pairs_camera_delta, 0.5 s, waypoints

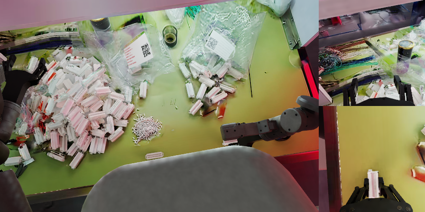R 230 112 867, -44 30 85, -15 -95 26, 19. L -355 -123 727, 9 -87 48, 99 12 2, 72. Camera 889, 0 -26 -97

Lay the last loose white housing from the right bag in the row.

R: position x=-1 y=+0 z=+4 rotation rx=+0.4 ry=+0.1 rz=+0.1 grip=+18
